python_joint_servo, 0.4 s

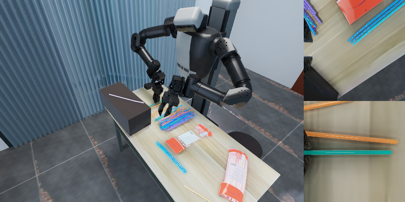R joints -70 -50 126 -126 -123 -7 -61, 224 -150 13, 12 0 -99, 3 -100 0, 6. L joints -44 58 -64 -136 139 -36 84, 389 156 206, 28 -9 -96, 76 -58 28, 21. Camera 892 769 997, -43 -63 -65, -83 56 0
right.servo_j([-1.218, -0.873, 2.193, -2.206, -2.153, -0.130, -1.065])
right.gripper.move(0.006)
left.servo_j([-0.764, 1.006, -1.112, -2.381, 2.422, -0.631, 1.463])
left.gripper.move(0.021)

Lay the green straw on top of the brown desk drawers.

right.servo_j([-1.285, -0.947, 2.177, -2.321, -2.186, -0.097, -1.125])
right.gripper.move(0.000)
